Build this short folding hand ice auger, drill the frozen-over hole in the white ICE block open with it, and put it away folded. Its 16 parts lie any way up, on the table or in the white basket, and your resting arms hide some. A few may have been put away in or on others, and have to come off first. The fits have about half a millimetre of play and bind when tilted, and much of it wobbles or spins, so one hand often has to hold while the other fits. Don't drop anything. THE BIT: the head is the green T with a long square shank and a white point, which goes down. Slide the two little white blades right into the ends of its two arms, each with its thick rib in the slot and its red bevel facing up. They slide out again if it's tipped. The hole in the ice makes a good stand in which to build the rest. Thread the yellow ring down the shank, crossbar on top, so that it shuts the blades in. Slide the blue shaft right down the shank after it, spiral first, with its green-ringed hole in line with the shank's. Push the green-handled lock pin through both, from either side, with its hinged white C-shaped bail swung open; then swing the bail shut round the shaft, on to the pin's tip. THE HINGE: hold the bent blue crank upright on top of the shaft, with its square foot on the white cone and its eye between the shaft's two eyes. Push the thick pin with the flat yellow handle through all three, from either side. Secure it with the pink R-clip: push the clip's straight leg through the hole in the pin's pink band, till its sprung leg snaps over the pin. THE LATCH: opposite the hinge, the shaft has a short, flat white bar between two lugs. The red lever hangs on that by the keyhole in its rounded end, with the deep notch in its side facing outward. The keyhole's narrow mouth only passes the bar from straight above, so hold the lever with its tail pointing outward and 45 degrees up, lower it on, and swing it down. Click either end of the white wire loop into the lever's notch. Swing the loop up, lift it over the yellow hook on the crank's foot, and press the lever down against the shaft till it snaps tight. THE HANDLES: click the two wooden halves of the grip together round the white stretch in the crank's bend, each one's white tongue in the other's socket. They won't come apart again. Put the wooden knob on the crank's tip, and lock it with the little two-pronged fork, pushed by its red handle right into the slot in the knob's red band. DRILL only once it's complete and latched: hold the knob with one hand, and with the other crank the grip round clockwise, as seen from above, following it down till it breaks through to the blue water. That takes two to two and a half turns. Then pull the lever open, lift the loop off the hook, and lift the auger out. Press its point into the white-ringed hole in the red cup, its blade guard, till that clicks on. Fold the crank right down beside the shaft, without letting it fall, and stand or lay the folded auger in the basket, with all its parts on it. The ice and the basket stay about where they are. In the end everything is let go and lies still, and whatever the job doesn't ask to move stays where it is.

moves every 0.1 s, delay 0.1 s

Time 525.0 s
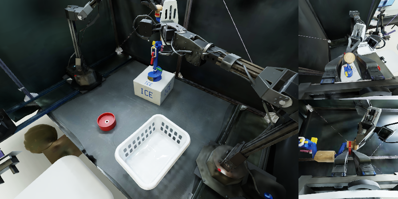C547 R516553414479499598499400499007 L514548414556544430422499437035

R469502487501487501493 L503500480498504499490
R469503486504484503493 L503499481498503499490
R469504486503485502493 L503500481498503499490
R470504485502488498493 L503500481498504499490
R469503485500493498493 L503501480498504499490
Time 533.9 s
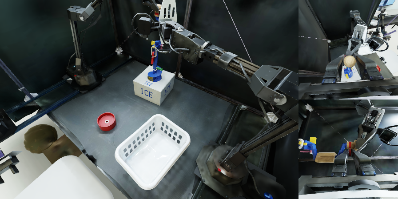C547 R515553416482499598500400499007 L515548412556545430422499437032

R454506479502487498493 L503498477497504498490
R455506480500487497493 L503498477497504498490
R455506479500487497493 L503499478498504498490
R454506479500487497493 L503499478498503498490
R455506479500487497493 L503499478498503499490
R455506479500487497493 L503499478498504499490
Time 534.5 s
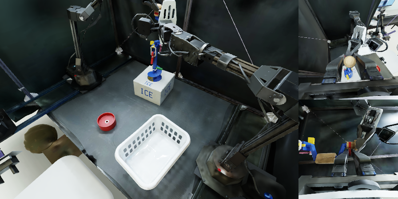C547 R515552416481495598503400496007 L515548412556545430422499437031

R455506479500487497493 L503499478497504498490
R455507479499487498493 L503499478497504498490
R455507479499487498493 L503499478497504499490
R455506479500487497493 L503499478497503499490
R455506479500487497493 L504499478497503499490
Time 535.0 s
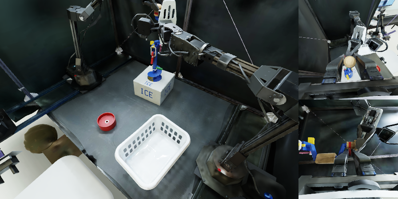C547 R515552416481495598503400495007 L515548412555545430422499438031

R455507480501487500493 L503499478498504499490
R456507481503487503493 L503499479498503499490
R457507481502488501493 L504501482498503499472
R459508481501489498493 L505501482498503499472
R459508482498492495493 L505501483498503499473
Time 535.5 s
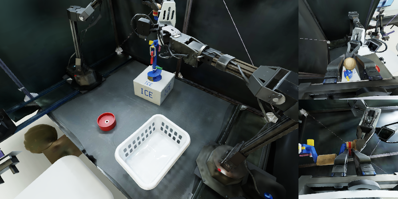C547 R514552416480491598508401493007 L515547411555544429421499438028

R458508483496495492493 L505502483498502499490
R457507483496494493493 L505501483498502499490
R458508484497492496493 L506501485
R460510484497487495493 L507503485
R461509484496484492493 L508504486
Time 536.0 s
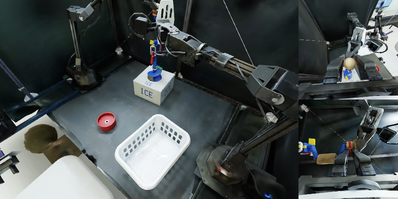C547 R513551415484495599503400495007 L514547410554543428420499440028

R461510484496484493493 L508503486
R461509484498486496494 L508503486
R462508484501485500494 L508502486
R463508483503483502494 L508502486
R463509483502484500493 L507502486
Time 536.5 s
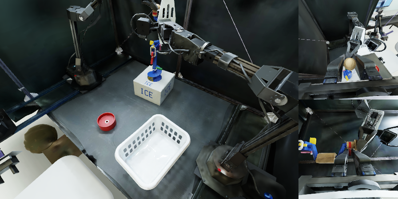C547 R513552415478497597502400497007 L514547410554544428421498439028

R464508482501486498493 L507502487
R462507482499491497493 L507501487
R461507483499495498493 L507501488
R461505482499494498493 L507501488
R461506483499492498493 L507501488
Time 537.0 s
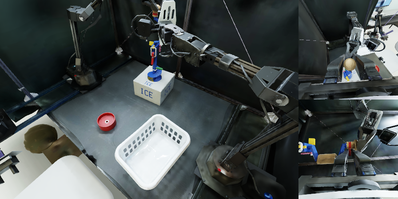C547 R513552415477495597504400496007 L514547409553544428420499440027

R461506484500491497493 L506501488
R461506484500490497493 L507501489
R461506484500490497493 L507501489
R461506484500490497493 L507501489
R461506484500490497493 L507501489
R461506484500490497493 L507501489
R461506484500490497493 L507501489
R461506484500490497493 L507501489
R461506484500490497493 L507501489
R461506484500490497493 L507501489
R461506484500490497493 L507501489
R459507485501490499493 L508501488
R457507485503490501493 L508501487
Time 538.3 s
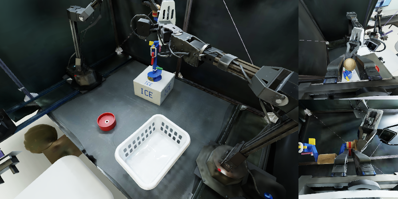C547 R513552415478495598504400495007 L514547409553544428420499440027

R456508484501490498493 L509501486
R455509482498489494493 L510501483
R454510482499489496493 L509502482
R454510482502489500493 L509502483
R454510482502489499493 L509502482
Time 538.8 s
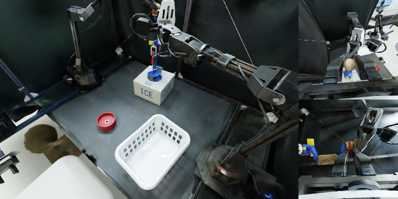C547 R513552415480493598505400494007 L514547409554544428420499439027

R455511482501488496493 L509503482
R455511480496488491493 L509504482
R456511480491488487493 L509504482
R455510480492488491493 L508503482
R456505480496488497493 L511499483497500497481
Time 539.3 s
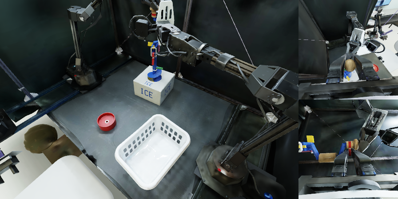C547 R511553415479497598499400497007 L514547409553544428420499440013

R465505483500490502493 L509504487498500499495
R500500500500500500493 L500500500
R500500500500500500493 L500500500500500500500
R497501498 L501500500
R496501498
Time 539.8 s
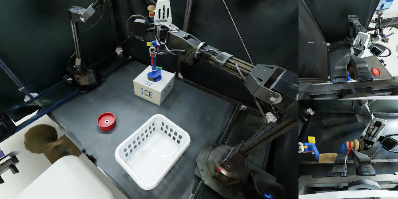C547 R510553415478498598499400498007 L517546407555541428421499439000

R496501498
R496501498
R496501498
R496501498 L498496500500500500514
R496501498 L497492501500500500510
R497501498 L492490505498495498519
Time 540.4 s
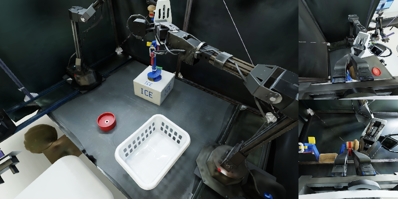C547 R510553415478498598499400498007 L517546408556542428421499439007

R497501498 L486490508497490496512
R498501498 L480488512496486494519
R498500498 L477488514496485493513
R498500498 L478487516495484492519
R498500498 L479487515495485492514
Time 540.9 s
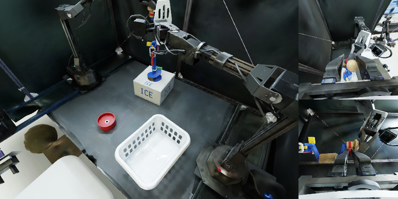C547 R510553415478498598499400498007 L513546412568537437433498426035

R498500498 L484487510497491494507
R498500498 L490490503498496496507
R498500498 L494493500498499497506
R498500498 L494495500499499497500
R498500498 L494496499499500497500
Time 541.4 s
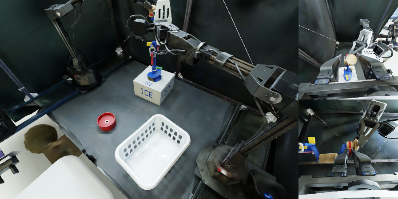C547 R510553415478498598499400498007 L509547415576533444441499420051

R498500498 L494497499499500497500
R498500498 L494497499499500497500
R498501498 L494496499498500496500
R498500498 L495496499498500496500
R498500498 L495496499499500497500
